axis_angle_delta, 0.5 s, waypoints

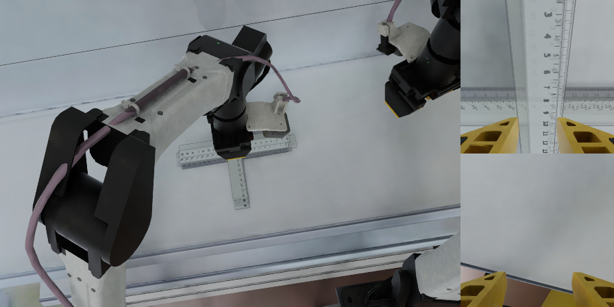R 296 -302 141, -1 0 -100, 33 -94 0, 48. L 319 -1 47, 0 1 -100, -100 0 0, 27. Camera 9 -3 717, 39 2 -92, -14 -99 -8

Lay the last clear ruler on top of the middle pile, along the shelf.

right gripper: 4.8
left position: -0.4 0.4 -0.5; rotation: 0.58 0.81 0.01 1.1; gripper: 2.2
